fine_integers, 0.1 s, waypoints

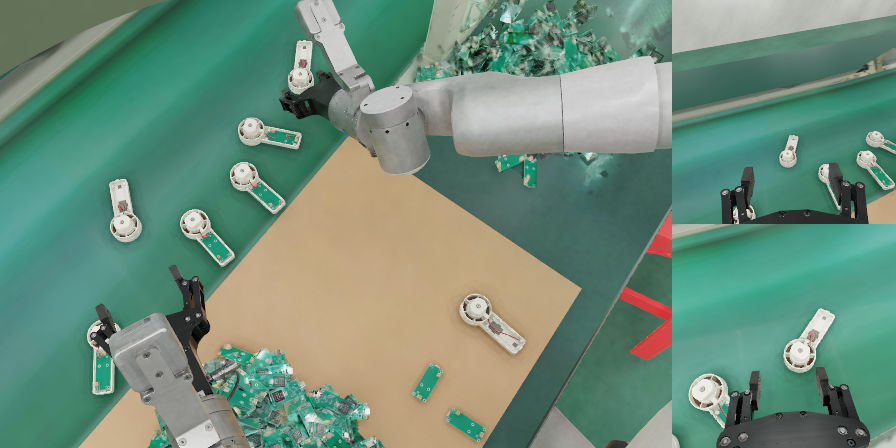R 640 -126 63, 78 -11 -61, -14 -99 0, 53. L 467 219 215, 96 -15 -24, -16 -99 -2, 71. Camera 219 182 804, 29 -25 -92, -65 -76 0
63952,-12615,6343,27616,-1913,13533,5264,46742,21949,21479,24006,-2081,18786,7060

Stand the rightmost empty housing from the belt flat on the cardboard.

64107,-13325,6095,26938,-3169,13709,5268,46742,21949,21479,24006,-2081,18786,7060
